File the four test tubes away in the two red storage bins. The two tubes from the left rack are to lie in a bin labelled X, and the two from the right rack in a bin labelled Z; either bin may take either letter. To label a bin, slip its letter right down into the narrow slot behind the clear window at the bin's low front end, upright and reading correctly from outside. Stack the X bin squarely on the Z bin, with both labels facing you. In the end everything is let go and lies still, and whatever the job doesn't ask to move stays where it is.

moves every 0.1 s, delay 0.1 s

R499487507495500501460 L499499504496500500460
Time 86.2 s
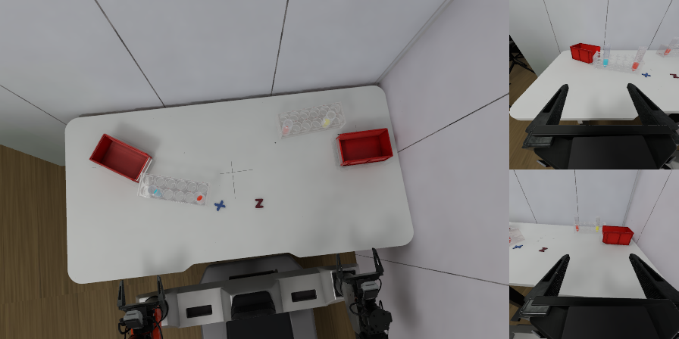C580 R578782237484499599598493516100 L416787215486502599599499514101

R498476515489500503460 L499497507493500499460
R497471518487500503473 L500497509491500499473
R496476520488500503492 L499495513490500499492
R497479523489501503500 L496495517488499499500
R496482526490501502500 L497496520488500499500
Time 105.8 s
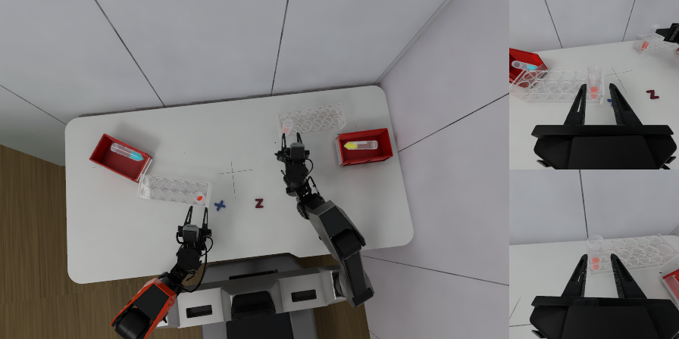C580 R531789330494520598600501506038 L458789269509521597600500491038

R498504515500499500522 L498504514500500500522
R498504517500499500512 L496506517500499500512
R500502511 L498503511
R502500510 L498502510
R501500510 L500500510
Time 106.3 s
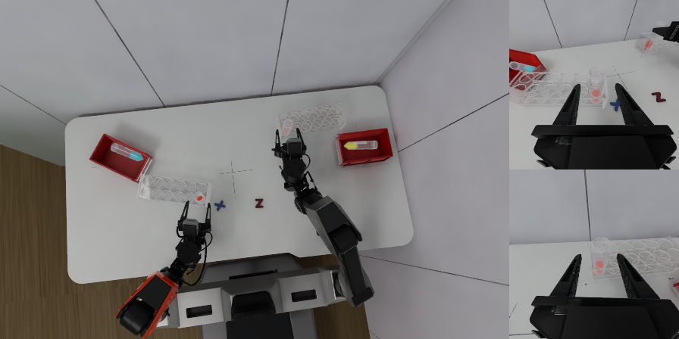C580 R528791334491520598600500509059 L458791273509521597600500491059

R501501510 L500501510
R501502509 L500501509
R501501509 L500502509
R502501509 L500501509
R502500508 L499501508
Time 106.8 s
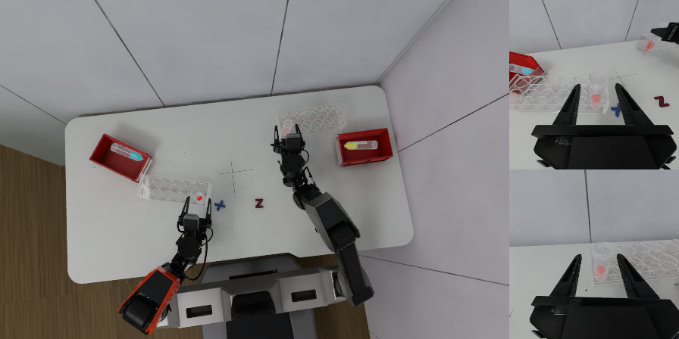C580 R528792338491520598600500509059 L458791277509521597600500491059

R502500505 L499500505
R502500503 L499500503
R503499501 L500500502
R503499501
R503499501
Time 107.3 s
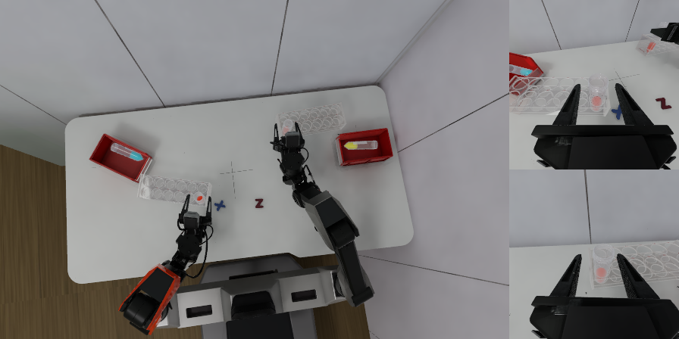C580 R527792339491520598600500509059 L458792278509521597600500491059

R503499501
R502499501
hold
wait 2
R500500500500500500492 L500500500500499500492
R500500500500500500492 L500500500500500500492
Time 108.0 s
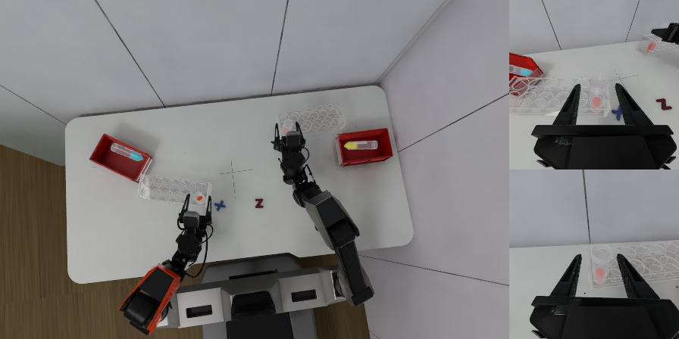C580 R528792339492520598600500508057 L458791278508521598600500491058

R500500500500500500484 L500500500500500500484
R500500500500500500484 L500500500500500500484
R500500500500500500484 L500500500500500500484
R500500500500500500484 L500500500500500500484
R500500500500500500484 L500500500500500500484
